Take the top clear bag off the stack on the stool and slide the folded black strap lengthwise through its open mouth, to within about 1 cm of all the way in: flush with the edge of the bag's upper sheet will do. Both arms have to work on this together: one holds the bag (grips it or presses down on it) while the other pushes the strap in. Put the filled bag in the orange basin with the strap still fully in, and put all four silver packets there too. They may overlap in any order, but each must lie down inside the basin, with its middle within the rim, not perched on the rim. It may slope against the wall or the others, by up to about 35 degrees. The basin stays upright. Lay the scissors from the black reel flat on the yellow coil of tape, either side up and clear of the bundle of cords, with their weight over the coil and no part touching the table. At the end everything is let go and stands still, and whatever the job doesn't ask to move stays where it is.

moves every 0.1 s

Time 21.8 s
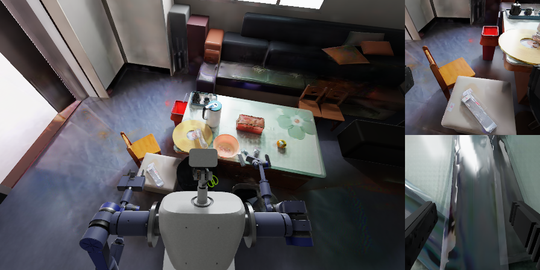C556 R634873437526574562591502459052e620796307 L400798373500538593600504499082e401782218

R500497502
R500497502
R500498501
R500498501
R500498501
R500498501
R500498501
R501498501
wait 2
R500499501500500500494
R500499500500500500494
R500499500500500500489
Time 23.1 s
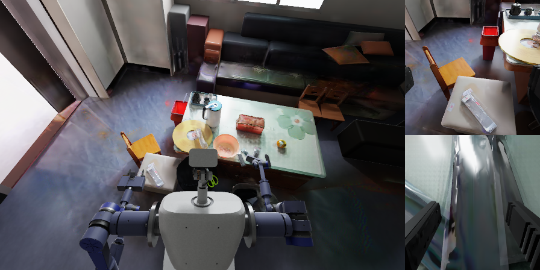C556 R634873437526574562591502459045e620796307 L400798373500538593600504499082e401782218

R500500501500500500489
R500500501501500500489
R500499501501500500489
R500499500500500500489
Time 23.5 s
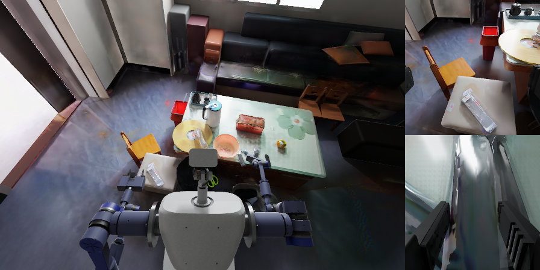C556 R634873437526573563591503459033e620796307 L400798373500538593600504499082e401782218

R500499500500500500489
R500499500500500500494
R500499500500500500494
R501495500500500500494
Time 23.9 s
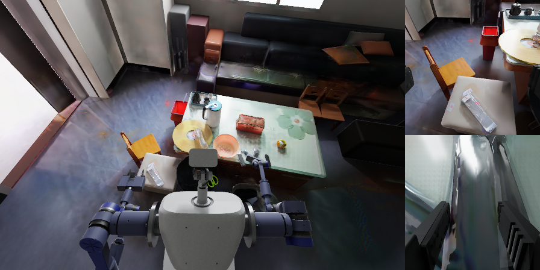C556 R634872437526573563591503459033e621796307 L400798373500538593600504499082e401782218

R501490500500500500504
R502488499
R502488499
R502488499
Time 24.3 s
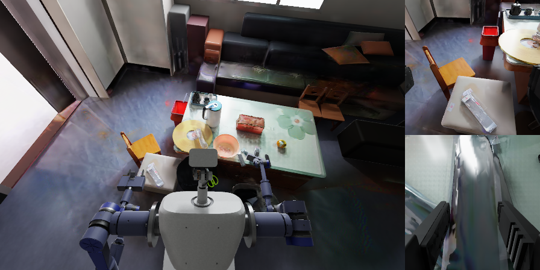C556 R634868437526574563591503459033e622797306 L400798373500538593600504499082e401782218

R501488499499500500500
R501493499
R501498500
hold
